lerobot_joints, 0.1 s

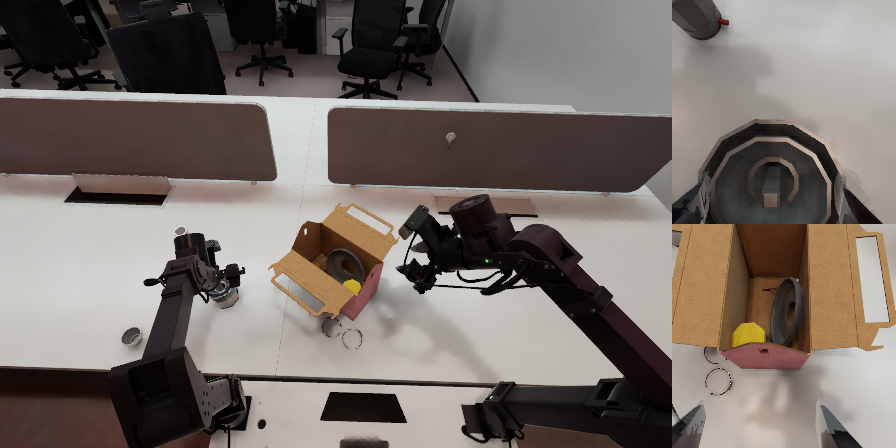R joints 40 73 91 -65 -8 -12, 241 -77 300, 39 54 -75, 81 -59 0, 60. L joints 20 72 51 -41 2 3, 282 393 96, 41 11 -91, 27 -96 0, 71. Camera -100 75 817, 64 0 -77, 2 -100 2
{"right_j1.pos": 39.5, "right_j2.pos": 73.4, "right_j3.pos": 91.4, "right_j4.pos": -65.2, "right_j5.pos": -8.1, "right_j6.pos": -11.5, "right_grip.pos": 68, "left_j1.pos": 19.8, "left_j2.pos": 71.9, "left_j3.pos": 50.7, "left_j4.pos": -41.3, "left_j5.pos": 1.8, "left_j6.pos": 3.4, "left_grip.pos": 81}

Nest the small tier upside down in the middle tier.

{"right_j1.pos": 39.5, "right_j2.pos": 73.4, "right_j3.pos": 91.4, "right_j4.pos": -65.2, "right_j5.pos": -8.1, "right_j6.pos": -11.5, "right_grip.pos": 68, "left_j1.pos": 20.3, "left_j2.pos": 71.2, "left_j3.pos": 55.5, "left_j4.pos": -46.5, "left_j5.pos": 1.8, "left_j6.pos": 3.4, "left_grip.pos": 80}
